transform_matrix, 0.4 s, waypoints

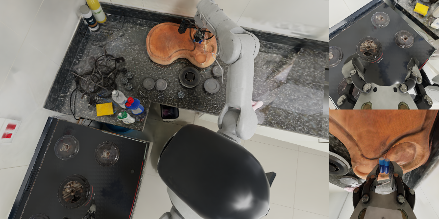R 383 -653 90, 0 -8 -100, 20 -98 8, 26. L 354 447 179, 74 -32 -59, -37 -93 4, 120. Camera 197 -8 1010, 11 -17 -98, -83 -56 0
right matrix: 0.980 0.201 0.002 0.383 0.200 -0.976 -0.081 -0.653 -0.014 0.080 -0.997 0.090; gripper: 0.026
left matrix: 0.556 -0.374 0.743 0.354 -0.193 -0.927 -0.322 0.447 0.809 0.035 -0.587 0.179; gripper: 0.120

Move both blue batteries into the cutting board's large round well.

right matrix: 0.994 0.106 0.011 0.390 0.107 -0.988 -0.114 -0.703 -0.001 0.114 -0.993 0.087; gripper: 0.000
